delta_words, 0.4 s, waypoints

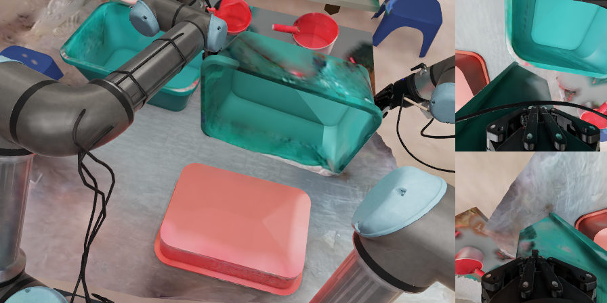R 460 716 633, -42 87 26, -53 0 -85, 0. L 44 713 782, 49 87 -6, 12 0 99, 0. Camera 956, 7 84 54, 100 -9 0

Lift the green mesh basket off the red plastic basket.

R right 1 down 7 away 16 ccw 1 close 1 L right 9 down 5 away 13 tipright 1
